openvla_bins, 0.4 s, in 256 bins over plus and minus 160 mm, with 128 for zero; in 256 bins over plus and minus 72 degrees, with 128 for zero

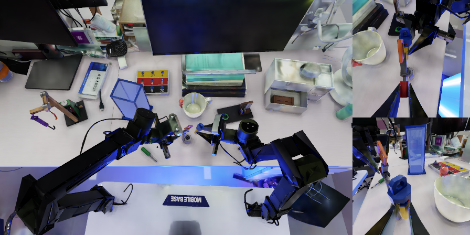R 92 50 825, -95 -18 26, 27 -87 41, 17. L 0 65 785, 74 3 68, 31 87 -38, 12. Camera 866, -4 -38 -92

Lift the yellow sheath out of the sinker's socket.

143 123 130 128 134 140 0 126 129 129 128 128 128 0
